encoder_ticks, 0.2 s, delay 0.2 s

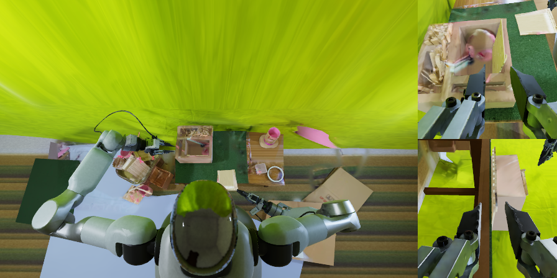R joints -30 28 -86 81 -49 -8 75, 225 -164 0, 49 87 -1, 0 1 100, 23. L joints 27 -17 13 -99 -39 -2 65, 407 183 190, 7 -82 -57, -99 1 -14, 24. Camera 47 -11 1243, 37 1 -93, 1 -100 -1
1702,2369,1072,2967,1489,1956,2900,23,2352,1857,2195,927,1602,2028,2785,24

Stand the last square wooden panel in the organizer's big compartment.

1684,2399,1107,3016,1509,1910,2836,14,2352,1857,2195,927,1602,2028,2785,25
